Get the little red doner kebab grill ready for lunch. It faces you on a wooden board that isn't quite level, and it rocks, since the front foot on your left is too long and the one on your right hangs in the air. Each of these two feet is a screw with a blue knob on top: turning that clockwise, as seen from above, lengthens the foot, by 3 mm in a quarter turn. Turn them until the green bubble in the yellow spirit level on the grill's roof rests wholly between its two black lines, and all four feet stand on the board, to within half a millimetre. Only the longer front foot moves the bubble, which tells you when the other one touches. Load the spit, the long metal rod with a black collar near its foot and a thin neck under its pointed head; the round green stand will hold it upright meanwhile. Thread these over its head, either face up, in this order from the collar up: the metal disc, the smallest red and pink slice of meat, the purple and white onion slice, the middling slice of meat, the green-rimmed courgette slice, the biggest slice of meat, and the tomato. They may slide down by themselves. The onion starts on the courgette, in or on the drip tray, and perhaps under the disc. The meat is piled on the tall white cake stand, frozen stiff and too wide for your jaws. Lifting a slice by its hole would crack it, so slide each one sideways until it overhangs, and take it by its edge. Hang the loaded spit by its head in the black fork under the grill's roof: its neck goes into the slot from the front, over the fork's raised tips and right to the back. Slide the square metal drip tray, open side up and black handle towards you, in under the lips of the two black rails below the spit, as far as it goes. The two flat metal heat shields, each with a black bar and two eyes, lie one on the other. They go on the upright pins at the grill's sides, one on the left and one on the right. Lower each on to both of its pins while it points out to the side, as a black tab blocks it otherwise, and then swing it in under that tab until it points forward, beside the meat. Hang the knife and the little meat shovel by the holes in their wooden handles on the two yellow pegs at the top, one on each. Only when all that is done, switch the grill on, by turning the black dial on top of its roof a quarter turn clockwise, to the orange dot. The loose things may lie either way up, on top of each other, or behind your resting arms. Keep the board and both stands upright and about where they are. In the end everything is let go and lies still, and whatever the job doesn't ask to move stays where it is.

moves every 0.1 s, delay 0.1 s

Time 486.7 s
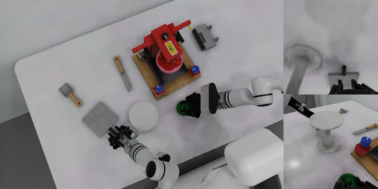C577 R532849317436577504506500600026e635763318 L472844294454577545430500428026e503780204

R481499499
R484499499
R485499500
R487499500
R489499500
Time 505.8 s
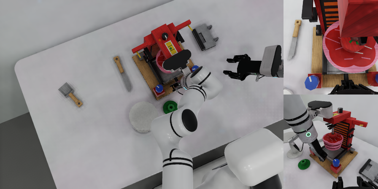C577 R572824349427564525532500595039e665730318 L531847339487596523587500549011e520735283

L498500502
hold
L500500500
hold
L500499500
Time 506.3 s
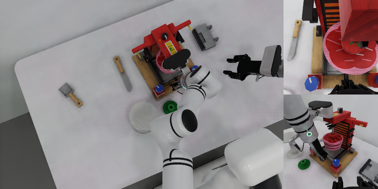C577 R572824349427564525532500595039e665730318 L531847339487596523587500549011e520736282

hold
hold
hold
hold
R489510507496507496482 L499499502
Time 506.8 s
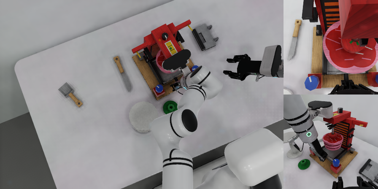C577 R572824349427564525532500595039e665735316 L531847339487596523587500549011e520736282

R492513514493514494482 L499499502
R488520513487523492488 L499499502
R496520511490518492500
R485520518492523492500 L499500501500500500515
R482528528491532489500 L499500501500500500515
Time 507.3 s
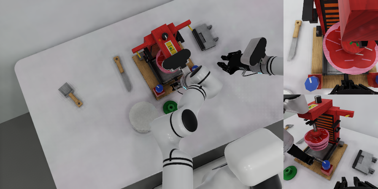C577 R569833359449578536563505578022e656757308 L531847340487596523587500549013e520736282

R471528529493535489500 L500500500500500500512
R469528527494535490500
R477516513497519494500e436515501
R486504500499504498500e475506497
R498501498 L507489487
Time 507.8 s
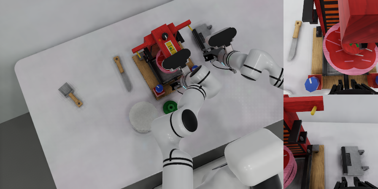C577 R560844370479587545590500543022e627772310 L531847340487596523587500549025e518732283

L514479475
L499462483503508499495
L482451494506514498495
L461453496512522497500
L453462493517529495500
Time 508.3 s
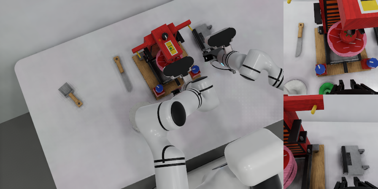C577 R560844370479587545591500542022e626772309 L530833331493595529593495537021e507716283

L448472485516529496500
Re503497504 L466482490511519497500e432498465
Re503496505 L458485485512519498500e428507448
L453486483516523499500
L435490477518520500500
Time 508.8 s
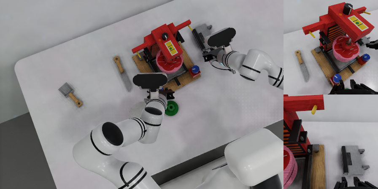C577 R560844370479587545591500542022e627771310 L513821326517585550599487490020e474709264

L436496474517518501500
L433503471516516502500
L436512469513513502500
L439520466511510501500
L452530469506506499500
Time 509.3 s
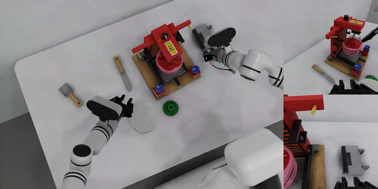C577 R560844370479587545591500542022e627771310 L479819316535565567588501453020e454728223

L460540472
L482525486e508527497
L498508497e504512497
L504500500
hold
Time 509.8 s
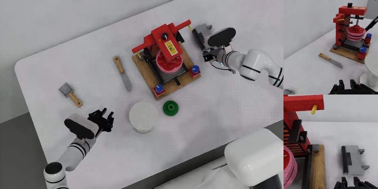C577 R560844370479587545591500542022e626770311 L469829309537564567588500452020e457740217

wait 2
R493501513
R487502527
R489499522
R489499519
R490502520
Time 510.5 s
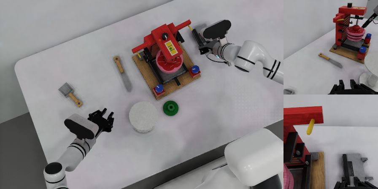C577 R556844377479587545591500542022e621768315 L469829309537564567588500452020e457740217

R489500522
R492500512
R494504508
R495508507
R496508506
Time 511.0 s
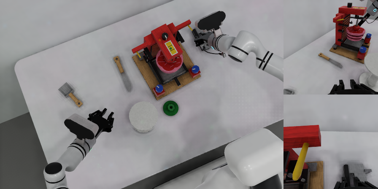C577 R553846385479587545591499542022e614764318 L469829309537564567588500452020e457740217

R496505504
R498506501
R499507500
R500508499
R500508499
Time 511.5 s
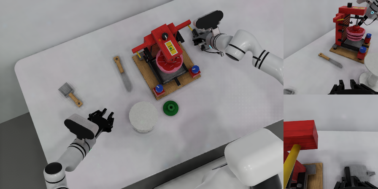C577 R552849387479587546591500542022e612764318 L469829309537564567588500452020e457740217

R500506499
R500503498500500500493
R499502499500500500493
R500502499500500500486
R501502499500500500490
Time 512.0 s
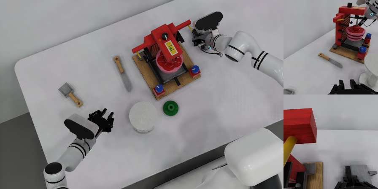C577 R552850387479586546591500542015e611764318 L469829309537564567588500452020e457740217

R500501499500500500494
R501501499500500500494
R500501499499500500494
hold
hold
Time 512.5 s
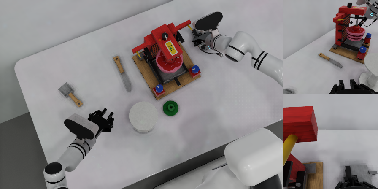C577 R551850387479587545591500542013e612764318 L469829309537564567588500452020e457740217

hold
hold
R505491490498491497490
R508481482496483495490
R516482473495471493490
R521489463494460491490
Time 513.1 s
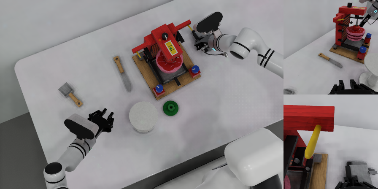C577 R553846378474590534576497565013e619762320 L469829309537564567588500452020e457740217

R525495458494457493490
R523495460494457496490
R524499459495457499490
R522502459495457501490
R523507457496457504490
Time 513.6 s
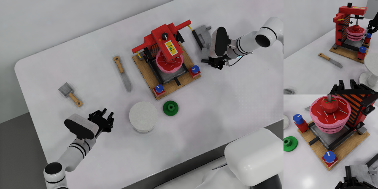C577 R564845355466594499501502600013e632758323 L469829309537564567588500452020e457740217

R521508458496457507490
R523511457496459510490
R520511457496460513490
R512513472497477508490
R503513490498493502490
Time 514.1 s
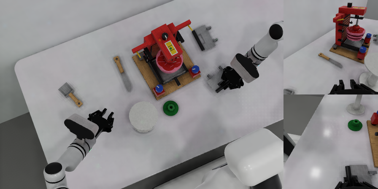C577 R575851334462587468437501577013e634759322 L469829309537564567588500452020e457740217

R497509500
R497506501
R497502501501500501514
R498500501501500501509
R500500502500500500507
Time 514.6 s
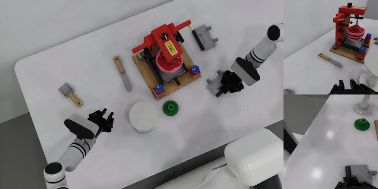C577 R574854334462586467435500576017e631760321 L469829309537564567588500452020e457740217

R500500502
R498499502
hold
hold
hold
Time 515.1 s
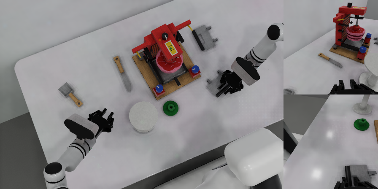C577 R574853334462587467435500576021e631760321 L469829309537564567588500452020e457740217

hold
hold
R501499500508500491500
R502498501515500482500
R500497500519497481500
R503499503520497479500
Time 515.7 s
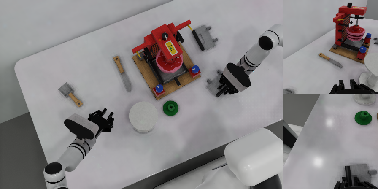C577 R574853334477595480438502578021e632759322 L469829309537564567588500452020e457740217

R500498503519496479500
R498497501518496480500
R497498501518497479500
R497499500518497479500
R497499499518497479500
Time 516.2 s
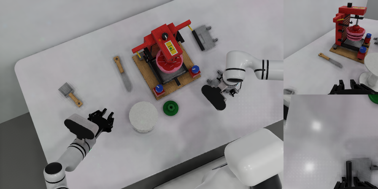C577 R576853336520597516437500578021e611758321 L469829309537564567588500452020e457740217

R498499498518498478500
R497501498515498482500
R496502497511498487500
R498502498506499494494
R497502498502499498494
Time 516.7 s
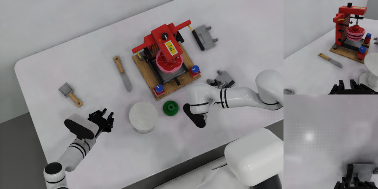C577 R576853336544582537436500577020e587760308 L469829309537564567588500452020e457740217

R500501500500500500486
R500500500500500500489e498496502
R500500500500500500494
R500500501500500500494
R500500501500500500494
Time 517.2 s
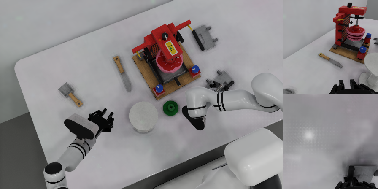C577 R576854336544582537435500576013e585759307 L469829309537564567588500452020e457740217

hold
hold
hold
hold
R499486500
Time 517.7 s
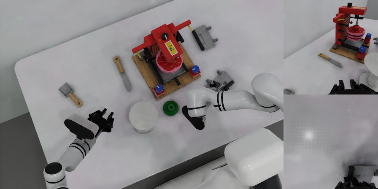C577 R576854336544582537435500576013e585758308 L469829309537564567588500452020e457740217

R498472499
R481467495504503506490
R465468489507505511490
R455470484507504512490
R455471484507505512490e478480494
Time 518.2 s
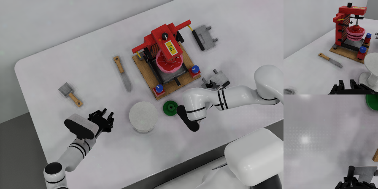C577 R565839332537584540442487581013e583753310 L469829309537564567588500452020e457740217

R453472482506505513490e477478492
R453471483506505514490
R452472484507507515490
R451474485507507517490
R449476489507509520490
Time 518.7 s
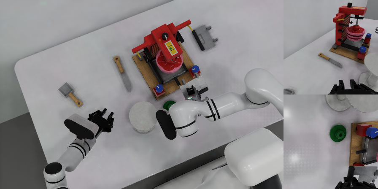C577 R541826323520586546461464585013e573745306 L469829309537564567588500452020e457740217

R448477491507510523490e486481492
R447480495506511526490e490482496
R446480499506512528490
R445482504504514531490
R444485503502513533490
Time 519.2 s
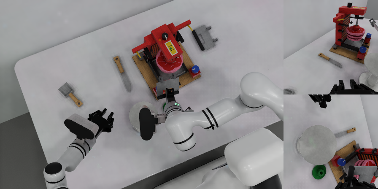C577 R514815322490584554506446584013e570740304 L469829309537564567588500452020e457740217

R447492508499514536490
R449496512497514539490e511509512
R462509524493513538490e522517521
R471517534492511537490
R488528544490511533490
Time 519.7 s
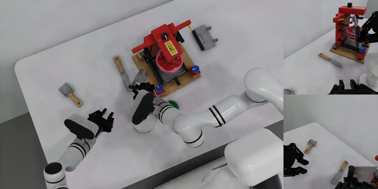C577 R490815332450566556557477579013e577746309 L469829309537564567588500452020e457740217

R495534542489508530490
R503523528493504516490
R505511509
R498500498
hold
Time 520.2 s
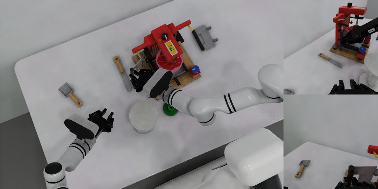C577 R489824342438557553566501576013e589757313 L469829309537564567588500452020e457740217

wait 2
R501501502501501500490
R502502505
R504502506501501499490
R505501505
R505500506e499493506
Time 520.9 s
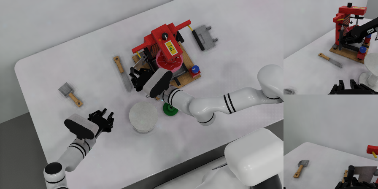C577 R490824344438557555566500575013e589757313 L469829309537564567588500452020e457740217

R505500506e499492507
R504498507500501500490
R504499506
R503500504
R503500503
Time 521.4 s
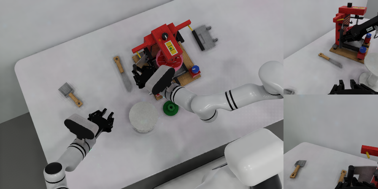C577 R492824346439557555567500574013e590755315 L469829309537564567588500452020e457740217

R501501501
R501502501
R501503501
R500504500
R500506500
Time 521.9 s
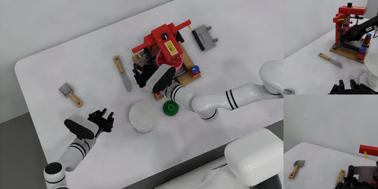C577 R492825347439557555567500574013e590756315 L469829309537564567588500452020e457740217

R500508499
R501506499
R501506500
R500507500
R501506500
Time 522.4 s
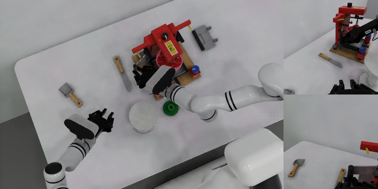C577 R492828347439557555567500574013e590757314 L469829309537564567588500452020e457740217

R501503500
hold
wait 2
R501500500500500500514
R501500500500500500508
R500500500500500500506
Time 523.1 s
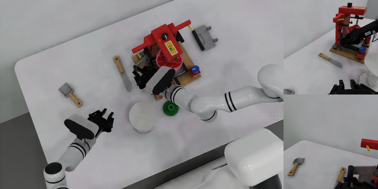C577 R492829346439557555567500574017e590757313 L469829309537564567588500452020e457740217

hold
hold
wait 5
R507493494
R514486487
R525479481499501499500 L507497519
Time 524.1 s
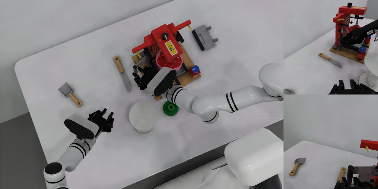C577 R494826343438557555567500575021e593756316 L469829309537564567588500452020e457740219

R533473477499502499500 L515495539500499500500
R544477482494503496500 L521491551
R553486488489503493500 L522492549501500501500
R559493502489505493500e542496519 L520492550
R559498509490506494500e547500514 L521493549
